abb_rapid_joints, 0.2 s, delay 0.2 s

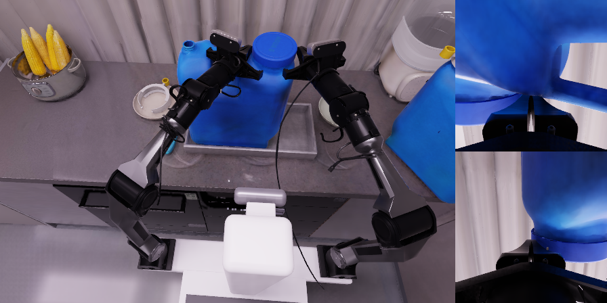R joints 22 84 -92 -1 16 2, 439 -123 405, 93 34 -8, -35 94 1, 0. L joints -32 98 -106 0 19 1, 449 18 398, 85 -52 -9, 52 85 1, 0. Camera -155 43 857, 52 3 -85, 4 -100 -1
T_ROB_R: MoveAbsJ [21.8,84.4,-91.5,-0.7,16.4,1.9], vmax, fine, tool0;
T_ROB_R: g_MoveTo 0.0;
T_ROB_L: MoveAbsJ [-32.1,97.7,-105.7,0.0,19.1,0.5], vmax, fine, tool0;
T_ROB_L: g_MoveTo 0.0;

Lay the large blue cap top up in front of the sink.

T_ROB_R: MoveAbsJ [22.9,86.4,-99.8,0.6,22.0,1.5], vmax, fine, tool0;
T_ROB_L: MoveAbsJ [-33.3,99.9,-116.2,-1.1,26.1,-0.4], vmax, fine, tool0;
